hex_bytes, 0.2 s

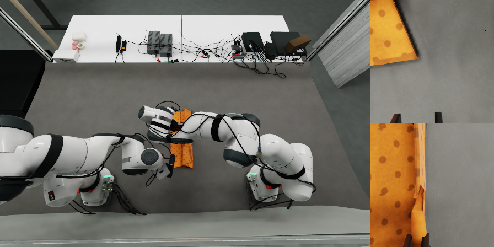R 2 964 366, 62 79 3, 79 -62 4, 11. L -138 976 120, 0 100 0, -15 0 -99, 33. Camera 1060, 2 92 39, 100 -2 0

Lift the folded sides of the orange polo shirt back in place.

800800800800800800FF08008008008008008009E5
